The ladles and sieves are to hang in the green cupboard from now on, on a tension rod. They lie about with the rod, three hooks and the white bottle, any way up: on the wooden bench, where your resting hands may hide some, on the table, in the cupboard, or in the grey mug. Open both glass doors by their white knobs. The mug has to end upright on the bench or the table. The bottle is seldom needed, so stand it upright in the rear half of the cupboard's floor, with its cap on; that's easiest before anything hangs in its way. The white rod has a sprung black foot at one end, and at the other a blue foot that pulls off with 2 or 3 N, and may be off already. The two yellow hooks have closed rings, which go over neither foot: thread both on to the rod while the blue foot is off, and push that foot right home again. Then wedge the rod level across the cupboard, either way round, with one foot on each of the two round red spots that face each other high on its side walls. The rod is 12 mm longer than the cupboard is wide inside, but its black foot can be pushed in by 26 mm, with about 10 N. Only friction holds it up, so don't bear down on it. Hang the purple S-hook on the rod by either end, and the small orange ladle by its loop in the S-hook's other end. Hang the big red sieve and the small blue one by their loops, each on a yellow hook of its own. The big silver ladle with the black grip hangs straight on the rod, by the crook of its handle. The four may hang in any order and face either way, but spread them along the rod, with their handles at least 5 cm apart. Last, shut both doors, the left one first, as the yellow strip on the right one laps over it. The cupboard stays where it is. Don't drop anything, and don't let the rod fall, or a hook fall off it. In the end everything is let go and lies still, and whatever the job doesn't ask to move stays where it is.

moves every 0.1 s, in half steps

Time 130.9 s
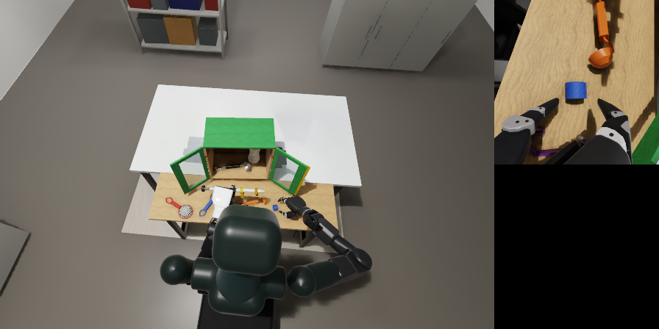C561 R553811360447584516486473595047e623770287 L494777371545555571500421561014e456811281

R480530506
R477528508
R478522506
R480516506e478532500
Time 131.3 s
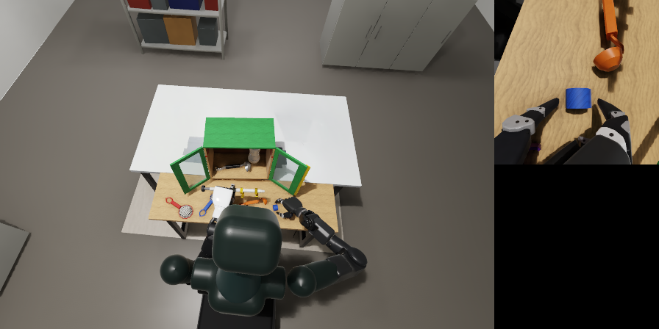C561 R550817361448584515485474595047e620774288 L494777371545555571500421561014e456811281

R488506503502498500460e484524495
R490504499498498502460
R496502496498498502474
R500502498500500502474
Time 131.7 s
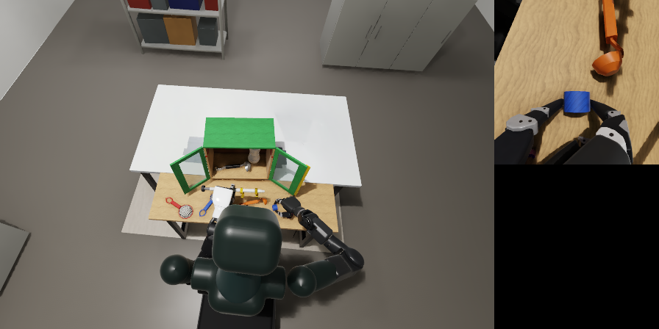C561 R549817361447584515484473595030e618776288 L494777371545555571500421561014e456811281

R500502498500500500474
R501494494
R503484490
R507472483
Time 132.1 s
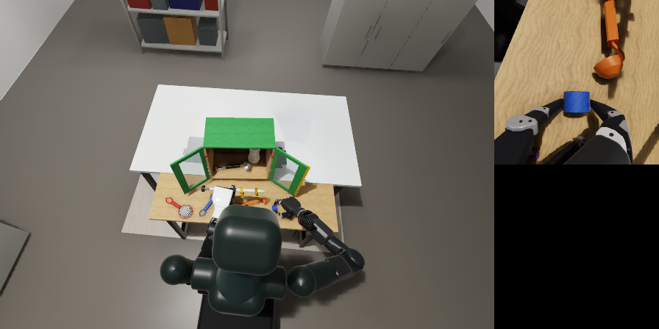C561 R549815360447584514483474595030e619776288 L494777371545555571500421561014e456811281

R514462481
R513474487e508496481
R510490495e501504486
R502502496
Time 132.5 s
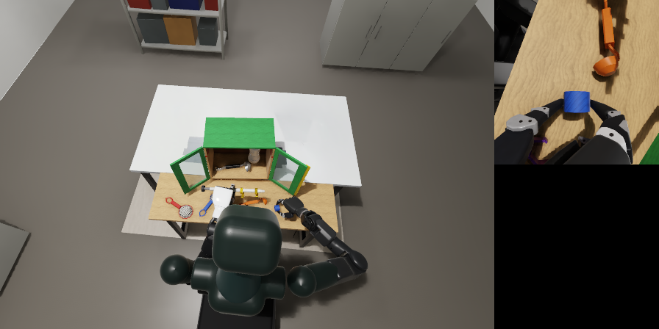C561 R551811358447584515484473595030e620774285 L494777371545555571500421561014e456811281

hold
hold
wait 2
R493478507508500499490
R483456514518500496490
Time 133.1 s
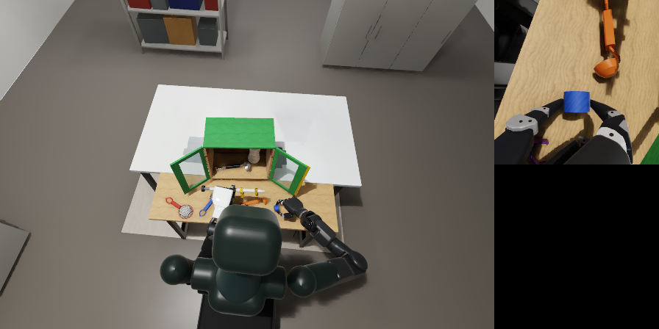C561 R550810358448584517484471594030e620776285 L494777371545555571500421561014e456811281

R482430520526504494490
R482410526532508495490e460554498
R482400522536510497490e431586488
R475408510533512505490
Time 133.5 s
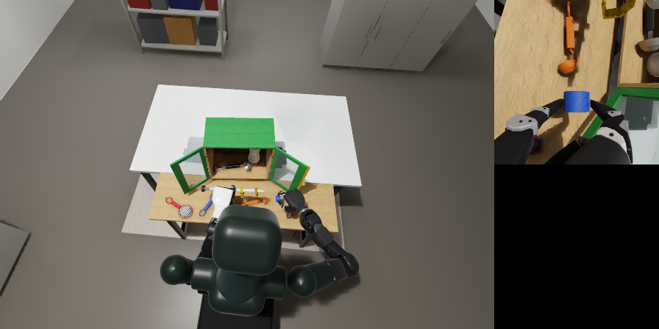C561 R550791364457581541487450586030e613783285 L494777371545555571500421561014e456811281

R466426497529510507490
R470426501533510505490e426562501
R466434501533510505490
R462444499532510503490
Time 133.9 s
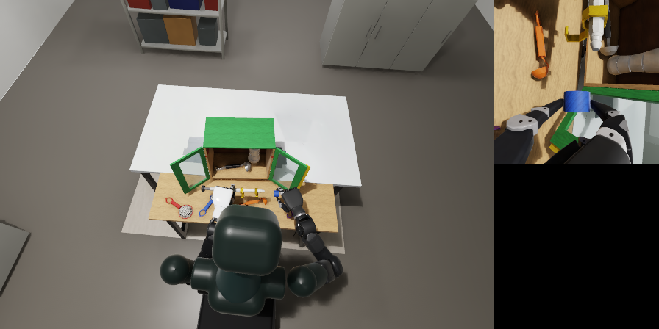C561 R546777365462568563494431572030e600794285 L494777371545555571500421561014e456811281

R464464497524506502490e423548497
R463484495512500505490e425544493
R470492497509500505490
R478492498508502503490
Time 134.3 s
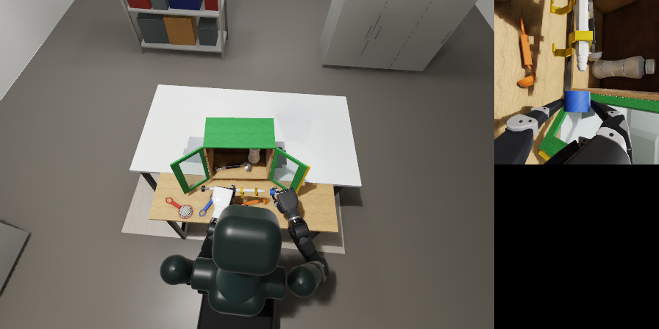C561 R541774365464561570496424564030e589801284 L494777371545555571500421561014e456811281

R482492498508500501490e443526489
R480492496508500501490e435528488
R482494498507504505490
R482496498
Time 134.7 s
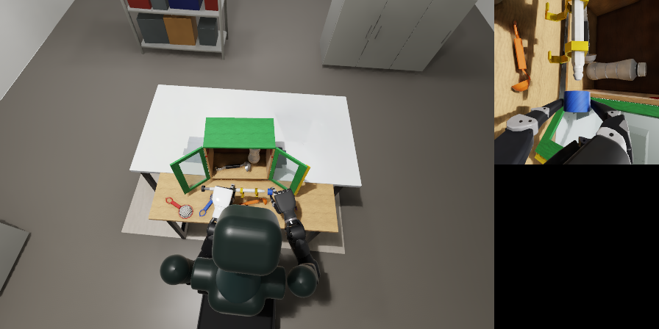C561 R538772365465558574497421561030e580805283 L494777371545555571500421561014e456811281

R490496499
R496496498e474508496
Re478508496
hold
